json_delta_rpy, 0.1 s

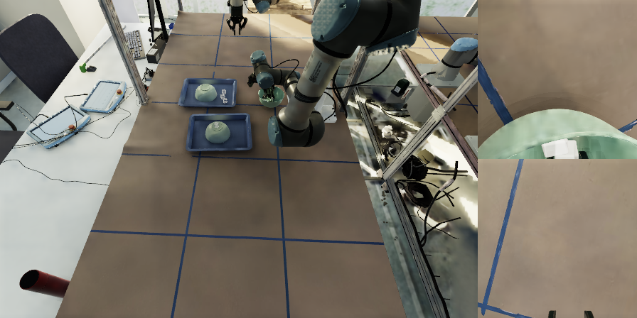R 449 -506 177, 0 0 -100, -97 -25 0, 30. L 226 -35 26, -33 -12 -94, -35 -91 23, 28. Camera 382 1126 999, 2 -59 -81, -100 -3 0

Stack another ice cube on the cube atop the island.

{"left": {"grip": 0.00}}
